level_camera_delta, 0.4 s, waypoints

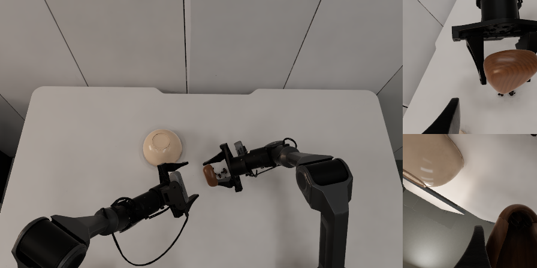R 47 954 314, -87 48 -8, 34 49 -80, 59. L -20 886 267, 69 47 54, 31 48 -82, 93. Camera 1043, 2 91 42, 100 -2 0

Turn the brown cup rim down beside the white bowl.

R499497497492503503459 L512502488497504497501
